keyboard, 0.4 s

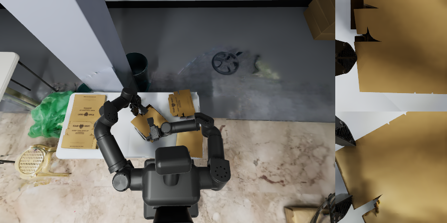R -107 1234 205, -10 99 0, 95 10 31, 84. L -278 1220 404, -15 96 -22, -65 -27 -71, 0. Camera 1314, 0 94 33, 100 0 0

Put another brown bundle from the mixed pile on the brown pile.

R> d12 s1 q3 x1 L> d4 r1 s9 q3
